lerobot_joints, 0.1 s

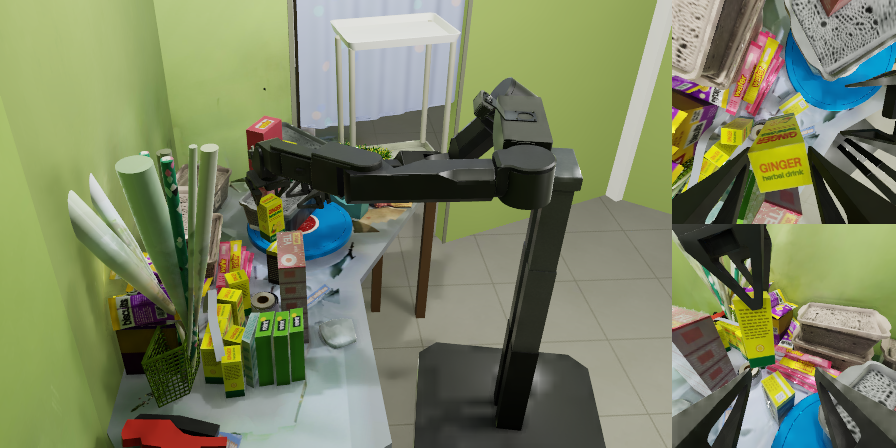R joints -33 17 31 -78 -33 14 20, 593 -48 213, 75 64 -17, 65 -76 -1, 67. L joints 87 -6 -93 33 89 -23 -72, 651 47 269, 14 -17 -97, -77 -64 0, 59. Camera 230 1564 1254, 12 -82 -56, -99 -15 0
{"right_j1.pos": -33.4, "right_j2.pos": 17.0, "right_j3.pos": 31.0, "right_j4.pos": -78.1, "right_j5.pos": -32.9, "right_j6.pos": 14.2, "right_j7.pos": 20.3, "right_grip.pos": 67, "left_j1.pos": 87.3, "left_j2.pos": -5.5, "left_j3.pos": -93.1, "left_j4.pos": 32.9, "left_j5.pos": 89.4, "left_j6.pos": -23.3, "left_j7.pos": -72.4, "left_grip.pos": 59}

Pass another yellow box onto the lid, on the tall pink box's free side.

{"right_j1.pos": -34.7, "right_j2.pos": 16.5, "right_j3.pos": 31.9, "right_j4.pos": -76.2, "right_j5.pos": -33.3, "right_j6.pos": 16.2, "right_j7.pos": 19.7, "right_grip.pos": 68, "left_j1.pos": 88.3, "left_j2.pos": -3.7, "left_j3.pos": -93.5, "left_j4.pos": 32.5, "left_j5.pos": 88.6, "left_j6.pos": -24.8, "left_j7.pos": -72.6, "left_grip.pos": 52}
